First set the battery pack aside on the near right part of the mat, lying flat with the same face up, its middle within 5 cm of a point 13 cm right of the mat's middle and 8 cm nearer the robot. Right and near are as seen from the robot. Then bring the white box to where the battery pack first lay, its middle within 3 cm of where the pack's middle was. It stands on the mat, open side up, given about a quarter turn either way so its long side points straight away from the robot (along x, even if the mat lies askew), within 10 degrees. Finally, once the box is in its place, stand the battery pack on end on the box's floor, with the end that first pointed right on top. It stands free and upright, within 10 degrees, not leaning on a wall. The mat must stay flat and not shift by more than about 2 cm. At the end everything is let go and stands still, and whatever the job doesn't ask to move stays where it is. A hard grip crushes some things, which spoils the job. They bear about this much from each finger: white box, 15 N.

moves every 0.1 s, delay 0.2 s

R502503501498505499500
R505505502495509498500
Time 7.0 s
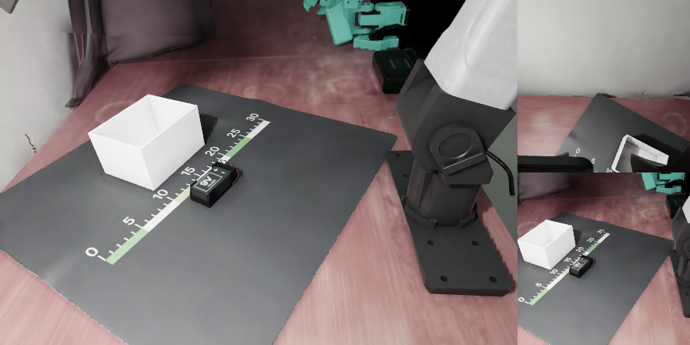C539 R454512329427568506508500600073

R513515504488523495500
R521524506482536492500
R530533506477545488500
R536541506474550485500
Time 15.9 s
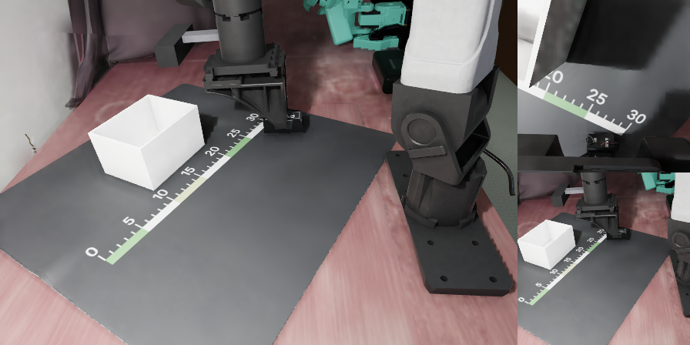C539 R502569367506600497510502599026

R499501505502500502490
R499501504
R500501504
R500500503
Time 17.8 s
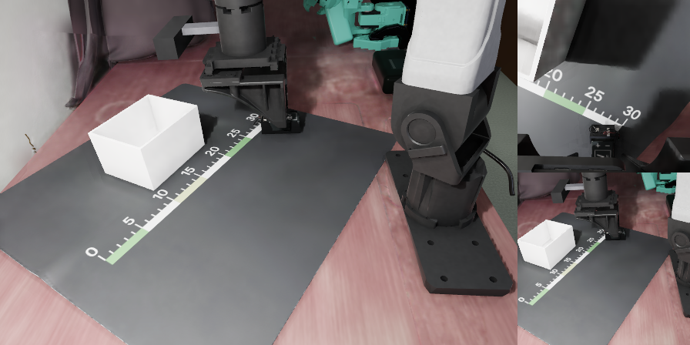C539 R501565368505600499514500599051

R482469481498557498500
R477477479497557498500
R473486478497557498493
R468492478496556498493
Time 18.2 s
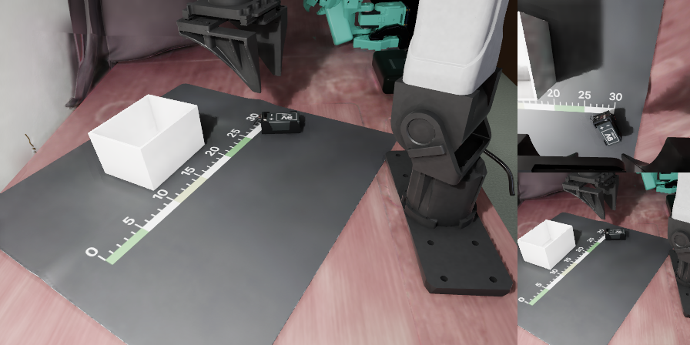C539 R498553368502600500552499585051

R466498478496555497495
R465500479496555497500
R464500480497555498495
R464499481497556498500
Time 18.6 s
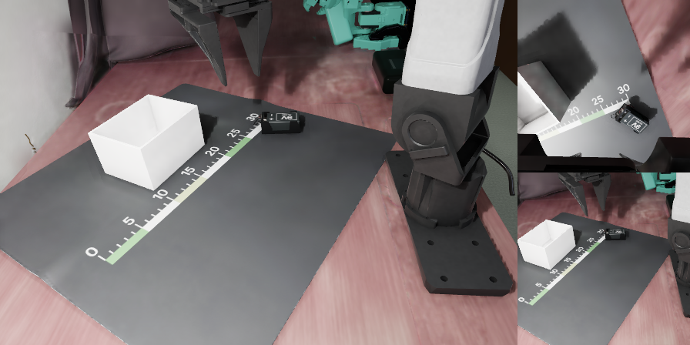C539 R491549363501600499588500548043

R464499482497554498495
R465500483497553498500
R468501483497546499500
R471501483497541498500
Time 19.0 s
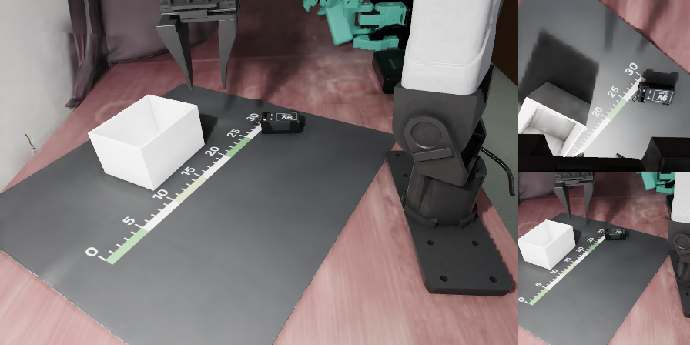C539 R483548357500600497600500500037

R476501486498531498500
R481501489498524498500
R487501493498516499500
R491502496498511498500
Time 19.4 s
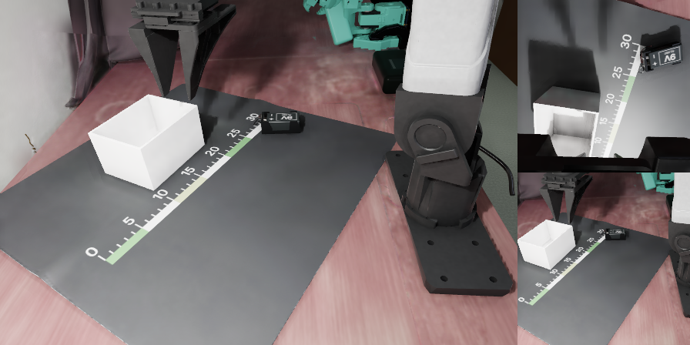C539 R476548351499600497593500463033

R494502497498507498500
R495502497498504498500
R496502497498502498500
R496502497498502498500
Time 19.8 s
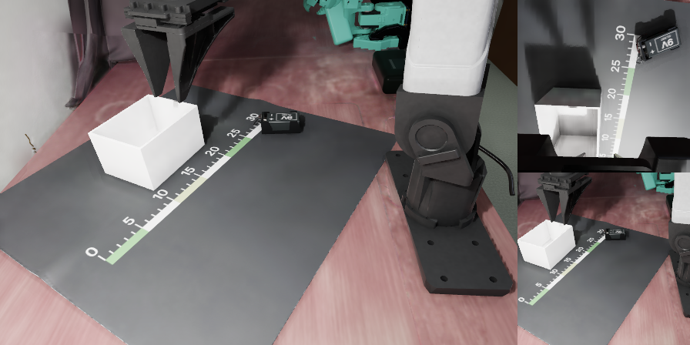C539 R474548349498600497587500452033

R497502497
R498501498
hold
hold
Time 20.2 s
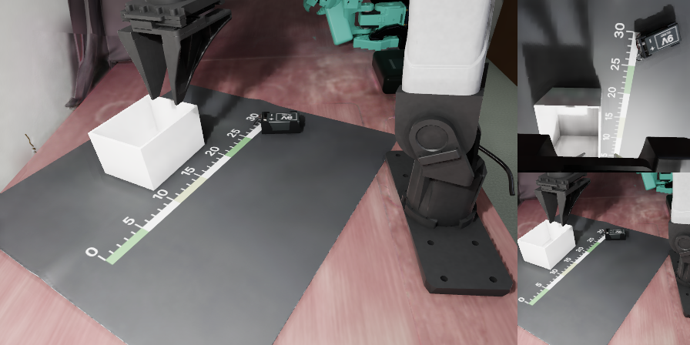C539 R473548349500600496586499450033

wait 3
R499502500
R498505500500499502500
R496512500
R494519501501499504500
R495526500501499503500
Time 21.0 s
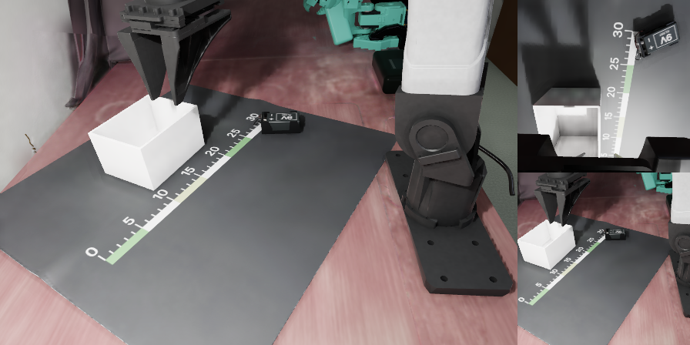C539 R473549349500600496586498449033

R496529500501499503500
R497528500500499502500
R500527499500500501500
R500521499
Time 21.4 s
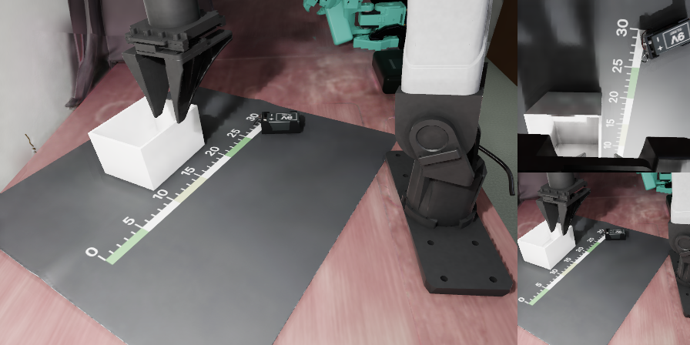C539 R472554349499600496586499450033

R501516499
R499509500
R499506500
R499505499
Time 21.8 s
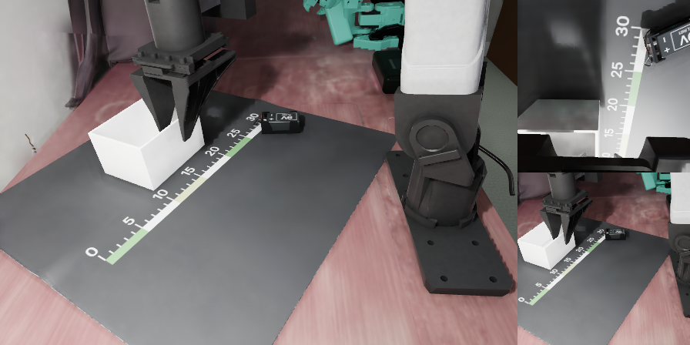C539 R473560348500600496586498450033

R500505499
R501505499
R501504499
R501502499499500500473
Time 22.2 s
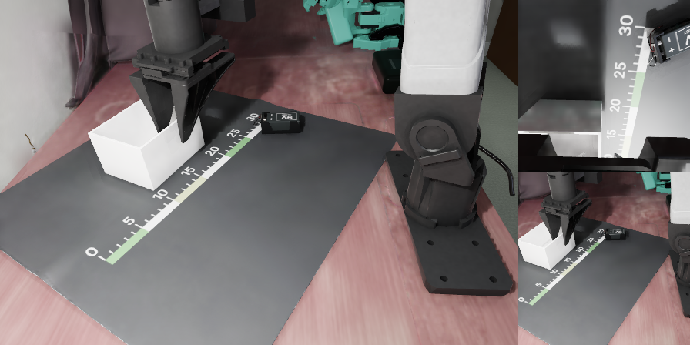C539 R472561348499600497586499450033

R500500500499500500473
R500500500500500500484
hold
R502500500
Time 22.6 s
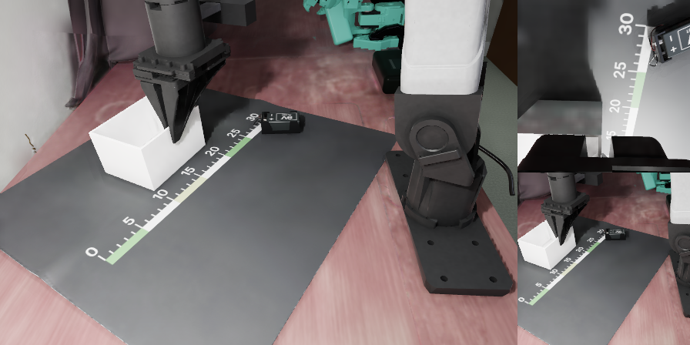C539 R472562348498600496586500450002

R502500500
R503494499499498498500
R504488498499495498500
R506482498500482498500
R505478499500468500500
R506479500500457501500
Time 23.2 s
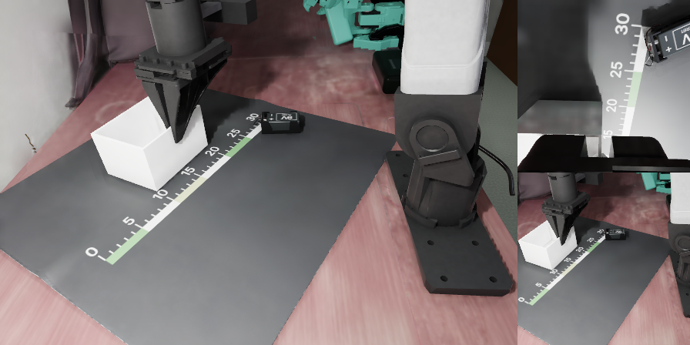C539 R473562348500600495587498450002

R509483500500452500500
R512487500500451499500
R513489499501451500500
R513491500501452500500
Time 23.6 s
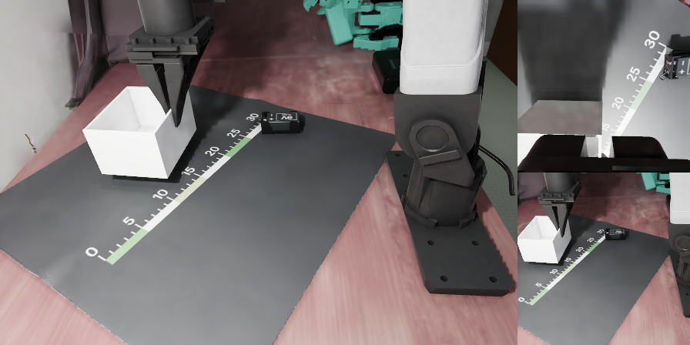C539 R473556349500600496598499479002

R513492501501452501500
R512492502501453501500
R511492503502453501500
R510493503502453502500
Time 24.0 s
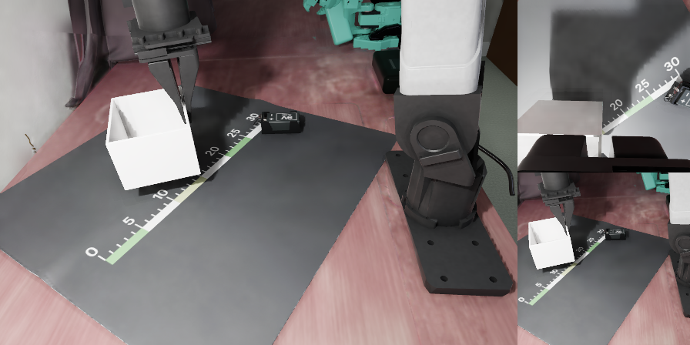C539 R477555349503600495596498529002

R510492503502453502500
R509493504502453503500
R510494504503454503500
R509497504503454503500
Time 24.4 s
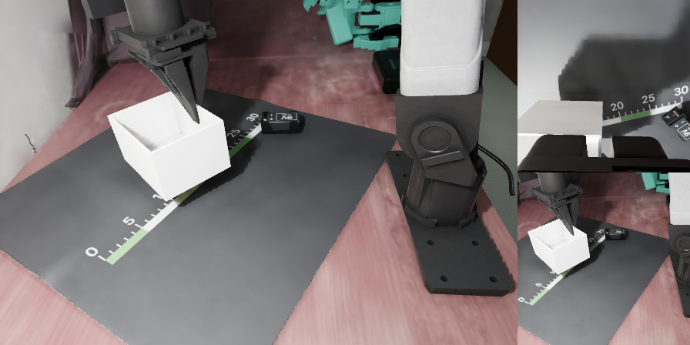C539 R478555348505600496578499563002

R508499504503455504500
R502502504503458505500
R498504504504462506500
R498509503503471505500
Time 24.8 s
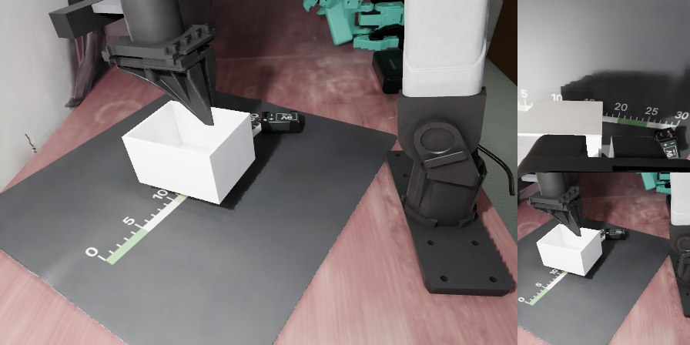C539 R481556347506600498540500592002

R499513502503479504500
R499510503502487503500
R498505504502492503500
R495500504502495504500
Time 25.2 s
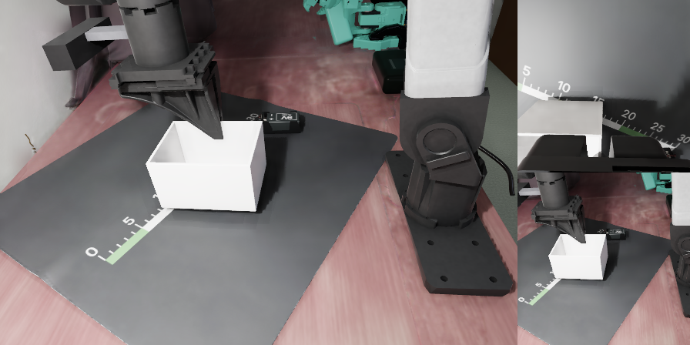C539 R482561346507600498515500599002

R495499504502496504500
R496498503502497503500
R496497503502497503500
R496497503502498503500
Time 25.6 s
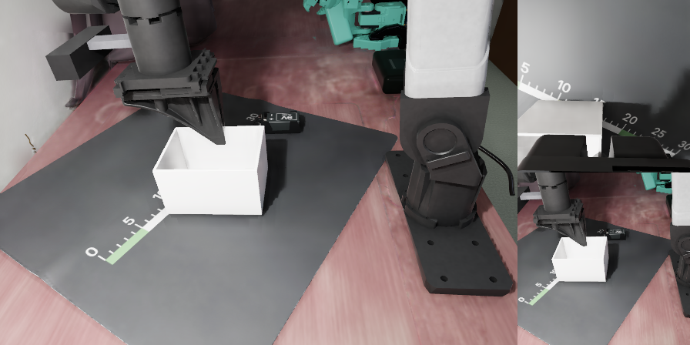C539 R482562346506600499511500599002

R496497503502498503500
R496497503502498503500
R496497502502499503500
R497497502
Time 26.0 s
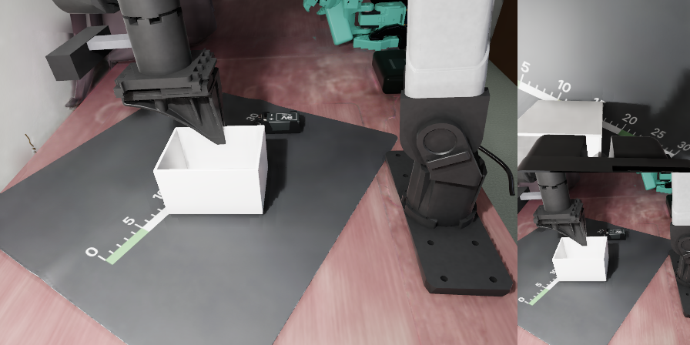C539 R482562346506600499510500600002

R500498501
R502499500
R503500500
R502500500
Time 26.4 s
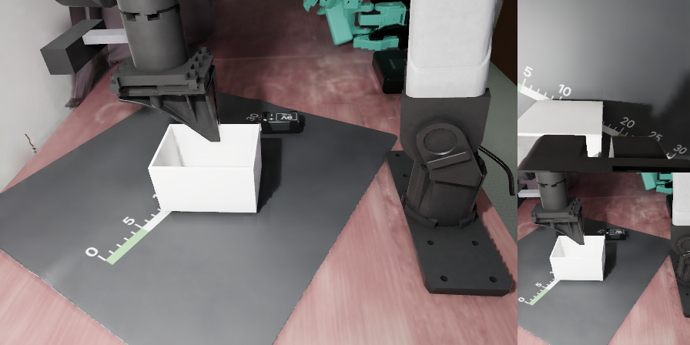C539 R481561347502600500509499600002

R502500500
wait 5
R501499499499500499525
R501499499499500499525
R504493499499500498515
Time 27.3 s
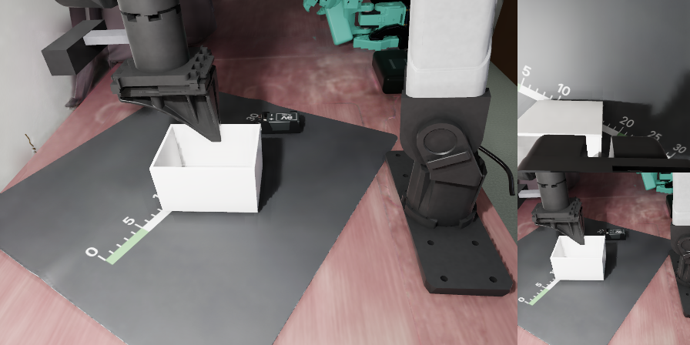C539 R481561347503600501509499600006

R506488498499500497500
R508469506500498493500
R508452515501496490500
R514461534501496486516
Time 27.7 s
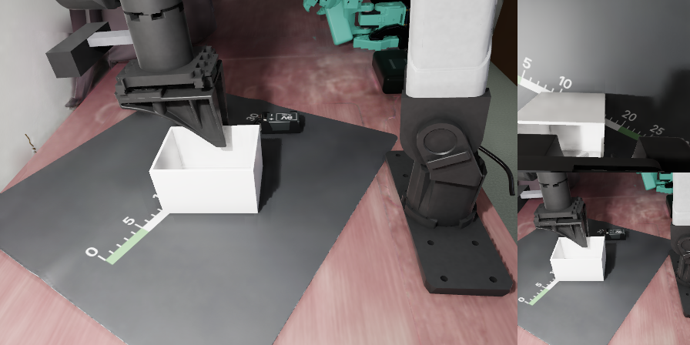C539 R483560346507600500509500600026

R527483548501497480515
R538511549498500474519
R538522544496500474508
R525519533496499481509
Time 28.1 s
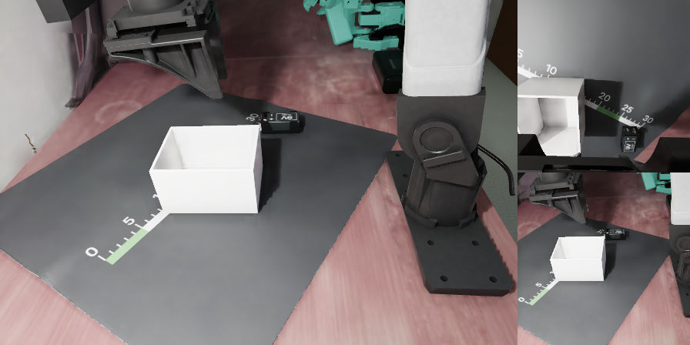C539 R485549356515599502508496600045

R514515526498499488500
R506509517499498493500
R502506512500498496500
R500504508500499497500
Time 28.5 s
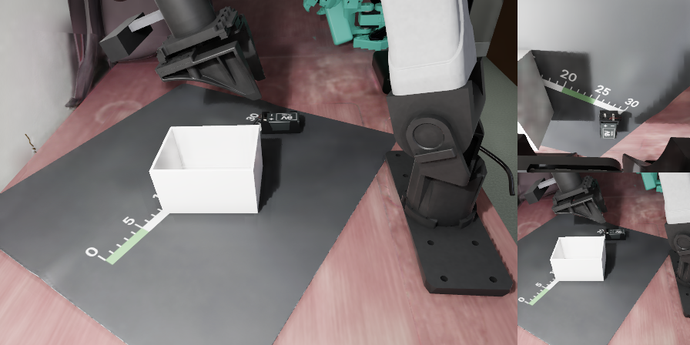C539 R495555366534594498510499599054

R498503506
R497504505
R498504504
R498504504
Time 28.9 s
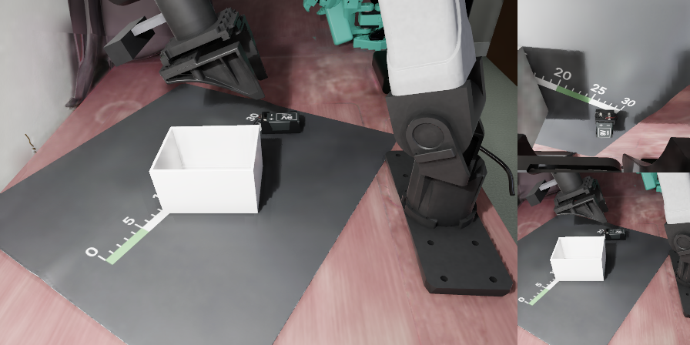C539 R495556367536593499509498600054

R498504503
R499502503
R499501502
hold
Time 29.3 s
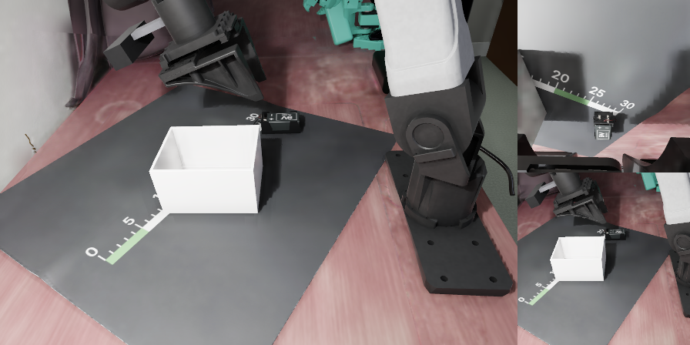C539 R495557368538593498509499600054

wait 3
R500504500
R501508500500500499500
R503519501501499494500
R505530501501499489500
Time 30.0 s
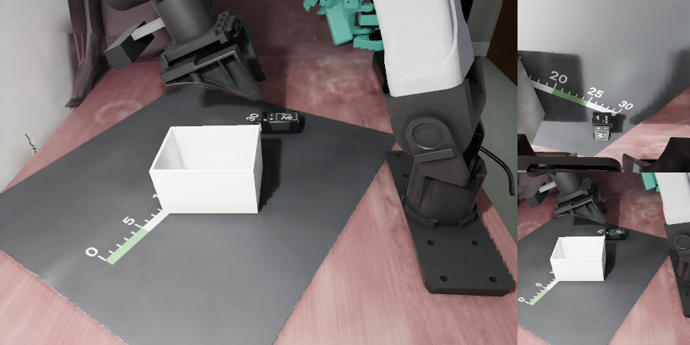C539 R495557368538593498509498600054

R506536499501499487500
R507536497500500487500
R504525497501500491500
R502515497502500495500
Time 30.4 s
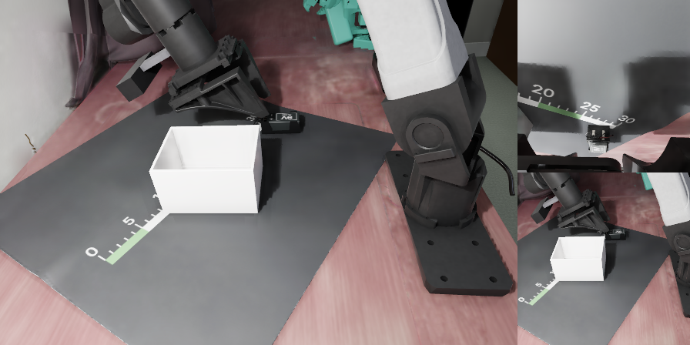C539 R497565369548588497507499600054

R501507498503500498500
R500504498
R500503497
R500503496
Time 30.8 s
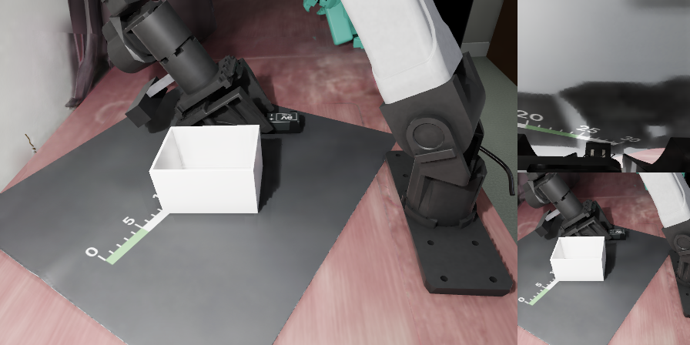C539 R497570369554584497506499600054

R500503496
R501504496
R501503497501501500460
R501502498500501500460
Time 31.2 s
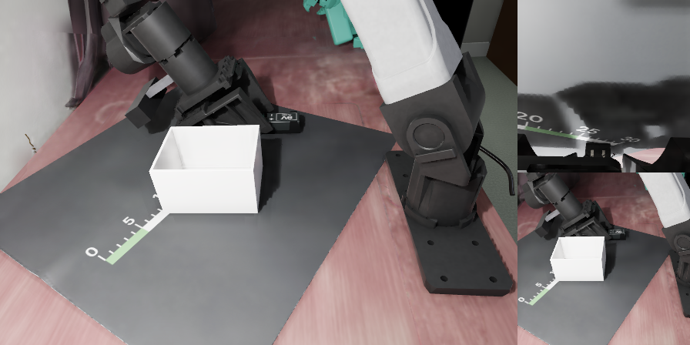C539 R497570369554584498506498600054

R499501500500501501460
R499500500500500501475
R499500500500500501475
R499500500500500501475
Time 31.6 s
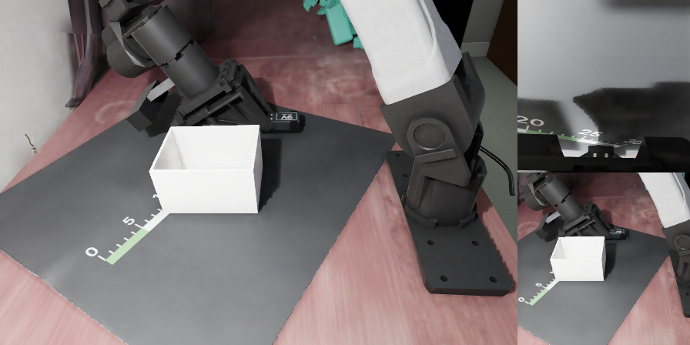C539 R498571368554584498507498600026

R499494499
R498487499499500502490
R495470498498499514490
R492453497498499526490
R490439495498500538490
R490436495498500544490
R486443492499500545490
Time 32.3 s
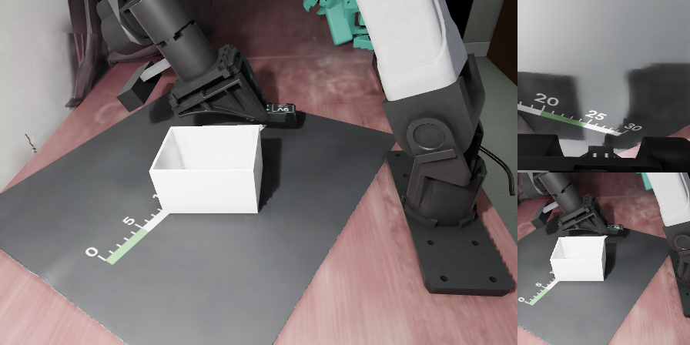C539 R496563368541591499507498600026

R482449490500500545490
R471454483502500546490
R463456479504500547490
R459465470504500547490
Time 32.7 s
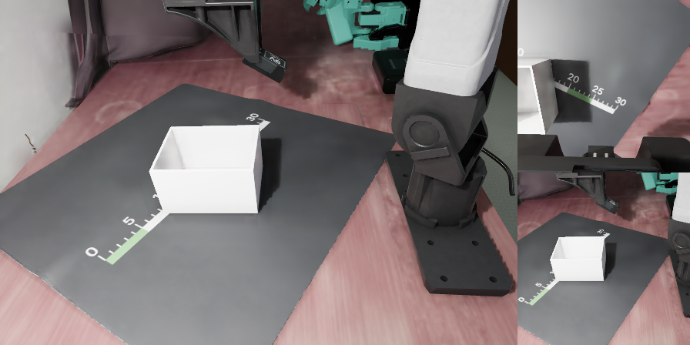C539 R493543367496600503513497599026

R457471465504501547490
R459481459503501546490
R462484459503501545490
R467489460502500541490
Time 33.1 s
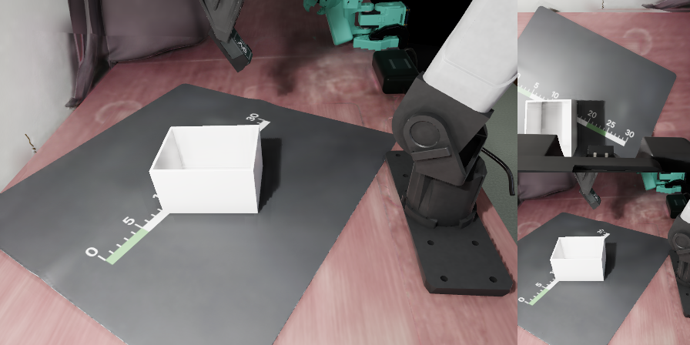C539 R486533360457590510514496599026

R471491462501499537490
R477493469500498529490
R483494476500498522490
R487492488500500515490
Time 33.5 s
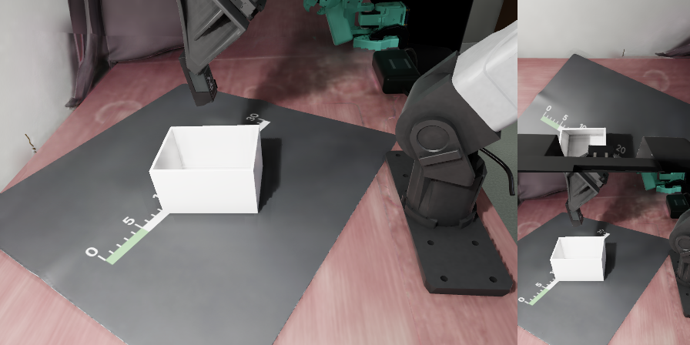C539 R480534344427568510513499599026

R491491495501501511490
R494491500501502507490
R496492501501502505490
R498494502501501503490
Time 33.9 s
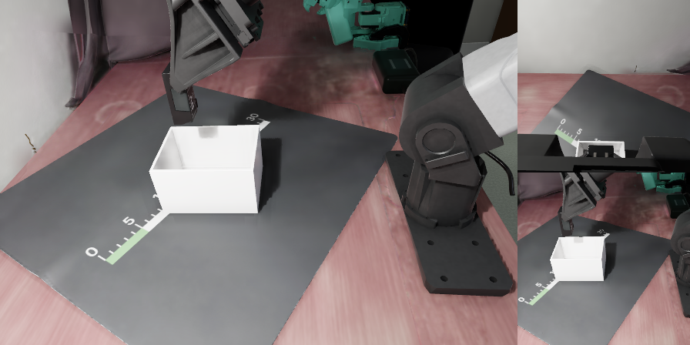C539 R477535337417555507509502600026

R499495501
R499496501
R499496501
R499496501
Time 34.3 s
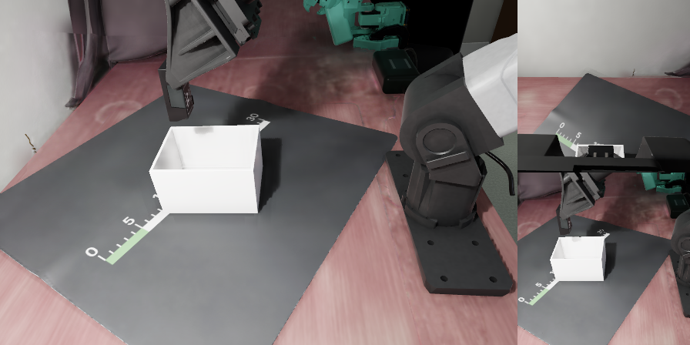C539 R476534337416553508510502599026

R500497501
hold
hold
hold
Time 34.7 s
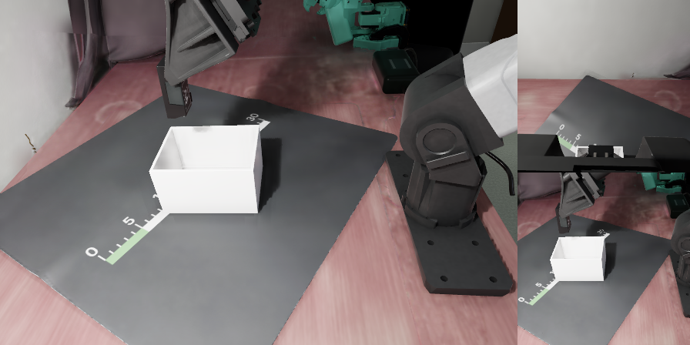C539 R476534337415552508510502599026

hold
R500502500
R500504500
R500512500
R500520500500500498490
R501525500
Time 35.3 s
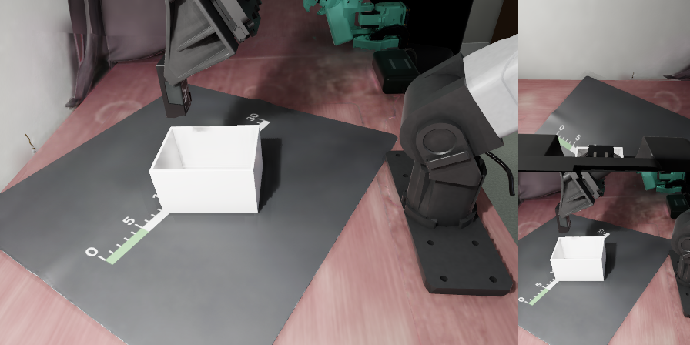C539 R476534337415552508510501599026

R500526500500499498490
R498526500500499498490
R498525500
R497524501501499499490
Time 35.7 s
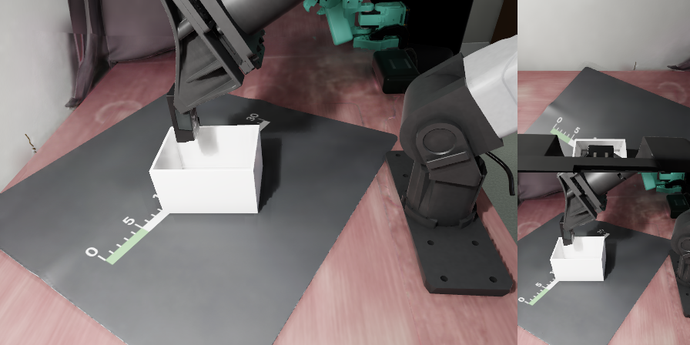C539 R477542337416554508510502599026

R497525500
R497524501
R497522501
R496518501
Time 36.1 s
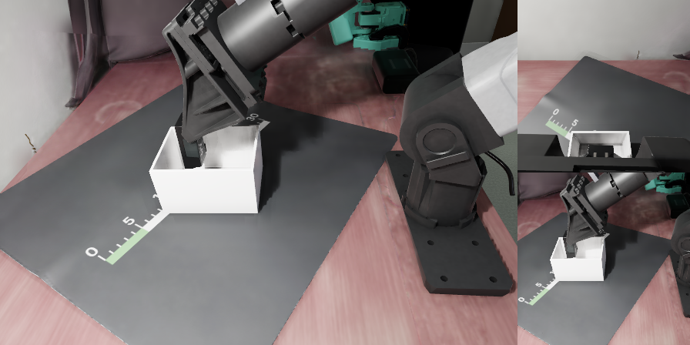C539 R477550337417556507510502599026

R495513501
R495508501502499502490
R496505501
R497503500
